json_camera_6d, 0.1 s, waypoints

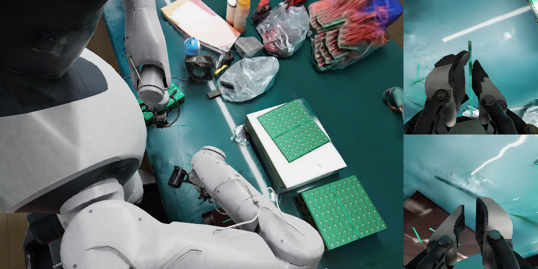R 19 202 930, 0 46 89, 35 -83 44, 11. L -143 -38 984, 0 46 89, 0 -89 46, 2. Camera 968, 0 -46 -89
{"right": {"position": [0.019, 0.202, 0.930], "rotation": [-0.938, -0.307, 0.159, 0.346, -0.831, 0.435], "gripper": 0.011}, "left": {"position": [-0.143, -0.038, 0.984], "rotation": [-1.000, 0.000, -0.001, 0.000, -0.890, 0.456], "gripper": 0.002}}

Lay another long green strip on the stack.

{"right": {"position": [0.005, 0.178, 0.942], "rotation": [-0.936, -0.312, 0.161, 0.351, -0.831, 0.432], "gripper": 0.011}, "left": {"position": [-0.156, -0.061, 0.992], "rotation": [-0.993, 0.102, -0.055, -0.116, -0.885, 0.451], "gripper": 0.000}}
